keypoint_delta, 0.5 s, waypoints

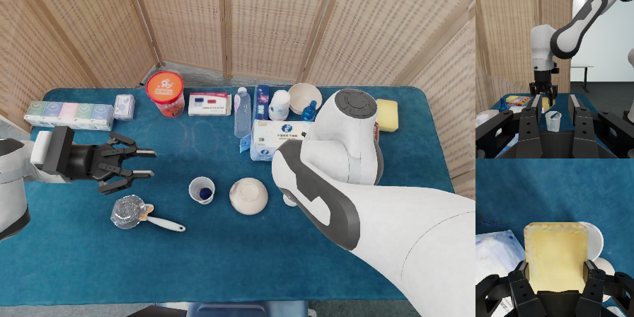R 186 717 245, -3 100 -2, -47 -3 -88, 60. L -190 547 201, 100 0 -2, -2 0 -100, 34. Camera 858, 0 93 36, 100 -1 0

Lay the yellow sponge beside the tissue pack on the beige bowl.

R358506459510498507506503500 L500500500500500495500500504
